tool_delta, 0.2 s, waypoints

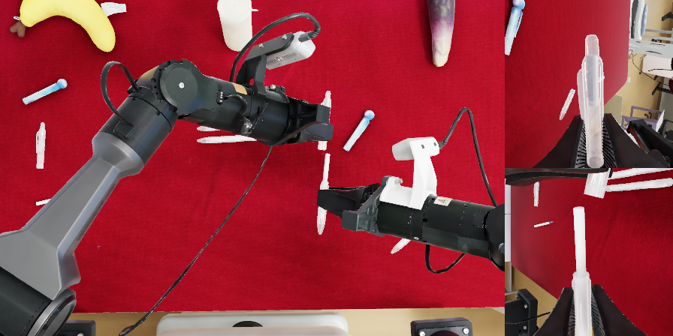R 99 644 -7, -79 58 18, 61 78 13, 10. L 87 648 81, 81 57 -13, 57 -82 -3, 10. Camera 853, -1 100 5, 100 1 0

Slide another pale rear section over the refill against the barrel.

R499499499500500499490 L496517497496501502490
